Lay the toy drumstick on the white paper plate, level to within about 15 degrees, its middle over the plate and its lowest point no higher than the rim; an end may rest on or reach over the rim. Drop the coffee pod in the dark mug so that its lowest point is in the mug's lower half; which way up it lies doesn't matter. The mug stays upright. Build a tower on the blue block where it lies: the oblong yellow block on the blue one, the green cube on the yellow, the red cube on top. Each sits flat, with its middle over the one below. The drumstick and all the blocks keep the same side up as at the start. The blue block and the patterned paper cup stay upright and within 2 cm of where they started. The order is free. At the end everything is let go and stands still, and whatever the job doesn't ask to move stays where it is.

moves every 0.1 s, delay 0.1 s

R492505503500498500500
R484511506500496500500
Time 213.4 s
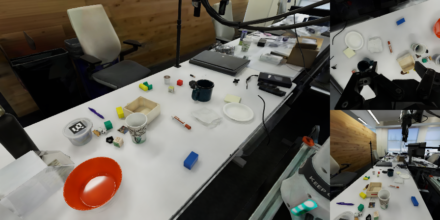C539 R532528395499600495410497457087e598457300

R468523510500491500500
R454534513501486500500
R441544515500480500500
R432551518500476500500
R428554520500472500500
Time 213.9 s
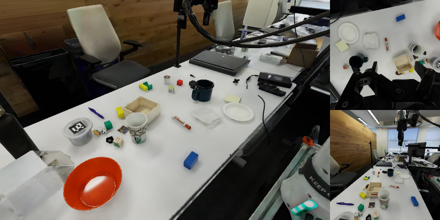C539 R517540398500600496418498443087e591458308

R426555522500469500500
R425555523501466500500
R426554524501465500500
R426554525502464500500
R426554525502463500500
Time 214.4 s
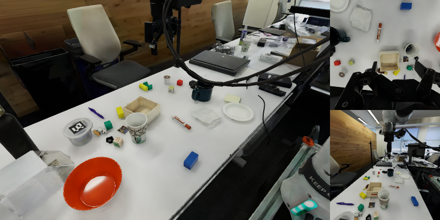C539 R491562404501600496448497415087e574464325

R426554526502463500500
R425554526502463500500
R425555526502463500500
R425557526502463501500
R426560526501465501500
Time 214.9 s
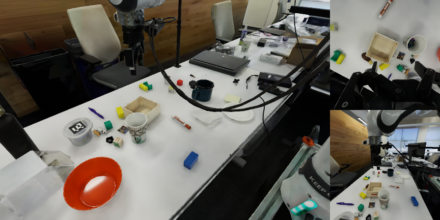C539 R466582410502600498491498400087e556480341

R427563526501467501500
R433566525501470501500
R439569524501472501500
R452566520501476501500
R462561517501480500500
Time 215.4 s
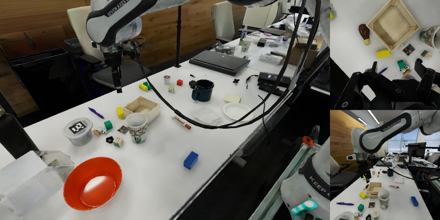C539 R444607416500600499527499404087e540504352

R475550513501486500500
R484540510501491499500
R493527506501495499500
R499517502501497499500
R500507501
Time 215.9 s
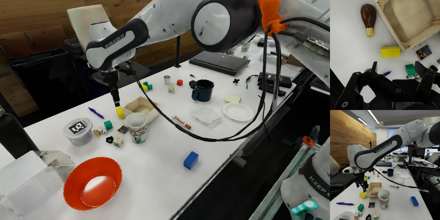C539 R439624418500600499537499407087e534522354

hold
R499498502
R499498502
R499498502
R499498501
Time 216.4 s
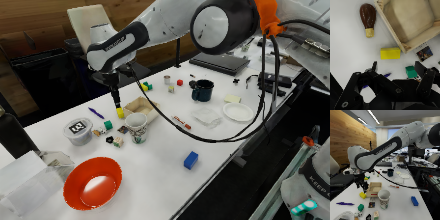C539 R439625419500600499537499407087e534523355

hold
hold
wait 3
R498507503
R496514505500499500500
R495527506
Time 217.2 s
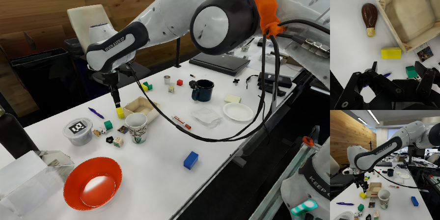C539 R438625419500600500539500408087e534524355

R495538506
R496544504
R497544504
R498534503
R498523503
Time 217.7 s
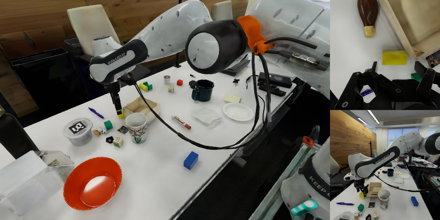C539 R438639420500600499540499408087e532535355

R499511502
R499504502
R500500502
R500500502
R500501502500499500460
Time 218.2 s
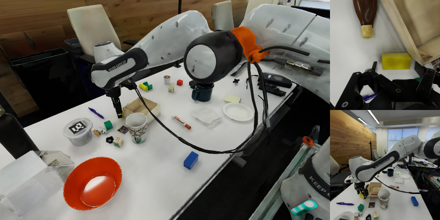C539 R438641420500600499540499408087e532540354

R500501502500499500460
R500501502500500500460
R501502501500500500460
R501502500500500500460
R502502500500500499460
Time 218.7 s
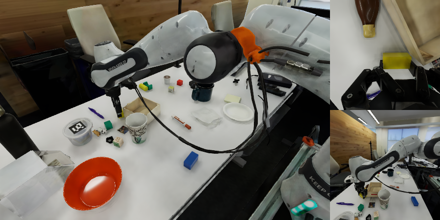C539 R437641420500600500540500409060e532540354

R501494500500500499460
R501485500500500499460
R501465499500503499490
R502446498500505499490
R511425491499510499490
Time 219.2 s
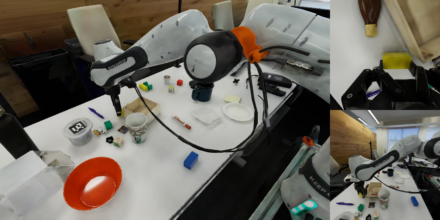C539 R436638421499600501540501408060e532537354

R522412482498514498490
R542413466497518497490
R560419454496521497490
R578441439496523496490
R601474420493524493490
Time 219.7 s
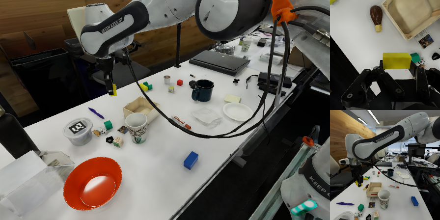C539 R434603422493600506525508403060e537513352

R617513404491526491490
R627536394491528491490e561402450
R635546388491530491490e562411446
R641547385491531491490e564418443
R646545384492532492490e566425439
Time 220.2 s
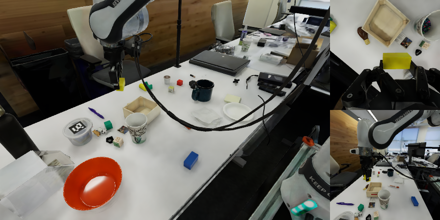C539 R450594408492600506500506400060e549485343

R647542384493532492490e567432437
R646541385493531492490
R643540388494530493490
R633539396495527494490
R617532410497525496490
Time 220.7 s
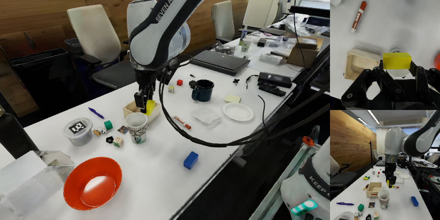C539 R490607373500600500464500407060e566467327

R592525428500523500490
R574523441502521501490
R555529455502518502490
R541535466502515502490
R525535479501510501490
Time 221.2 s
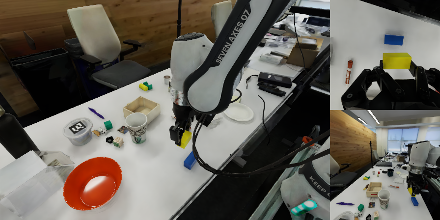C539 R516620352501600499444500417060e572463320

R514535487501507501490
R509529492500504500490
R508523493500503500490
R505513494
R502505496
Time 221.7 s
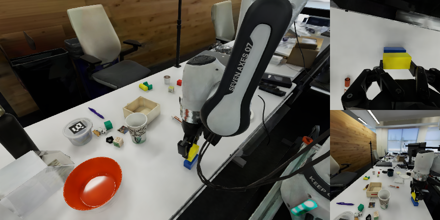C539 R521631349501600499441500419060e566466325

R500500497
R500498497
R500498497
R500498497
R501498497
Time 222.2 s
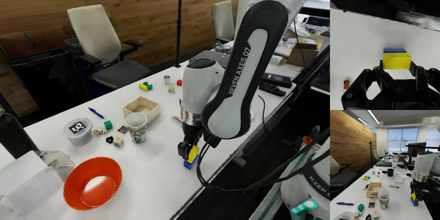C539 R520631349501600499440500420060e565467326

R502498498
R503498498
R503498499
R502498499
R501498500
